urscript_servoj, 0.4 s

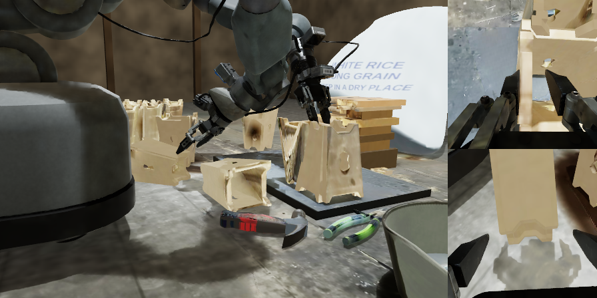R joints -26 68 -54 68 4 12 -57, 225 83 93, -45 57 -68, 78 62 0, 97. L joints 9 -78 49 -49 -21 17 52, 510 -109 164, -7 -59 -81, -100 1 8, 30. Camera -80 -835 298, 40 89 -21, 91 -41 0
servoj([-0.4607, 1.1906, -0.9436, 1.1826, 0.0671, 0.2045, -0.9964]) # right
rq_move(11) # right
servoj([0.1515, -1.3629, 0.8585, -0.8473, -0.3597, 0.3054, 0.9110]) # left
rq_move(181) # left

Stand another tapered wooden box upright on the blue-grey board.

rq_move(10) # right
servoj([0.1062, -1.1915, 0.8316, -1.0529, -0.3810, 0.3834, 0.9492]) # left
rq_move(150) # left
